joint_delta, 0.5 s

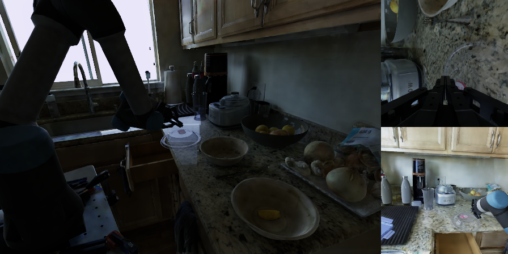R joints -155 -52 123 -202 -122 114, 544 261 104, 74 -24 -63, -63 8 -77, 1. Camera 98 -480 424, 53 77 -37, 81 -58 -4

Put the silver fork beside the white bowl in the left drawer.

R478532506437501328499
